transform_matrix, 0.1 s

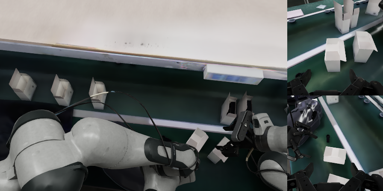R 381 -301 223, 23 53 -82, 92 -40 0, 89. L 336 -180 115, 63 -39 -67, -54 -84 -2, 89. Camera 47 -2 1130, 48 3 -88, 11 -99 2
right matrix: 0.324 0.919 0.227 0.381 0.750 -0.395 0.531 -0.301 0.577 -0.002 -0.816 0.223; gripper: 0.089
left matrix: 0.553 -0.540 0.635 0.336 -0.376 -0.841 -0.389 -0.180 0.744 -0.024 -0.668 0.115; gripper: 0.089

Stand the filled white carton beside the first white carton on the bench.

right matrix: 0.335 0.913 0.234 0.378 0.746 -0.409 0.525 -0.301 0.575 -0.001 -0.818 0.226
left matrix: 0.566 -0.537 0.625 0.334 -0.365 -0.844 -0.394 -0.182 0.739 -0.005 -0.674 0.118
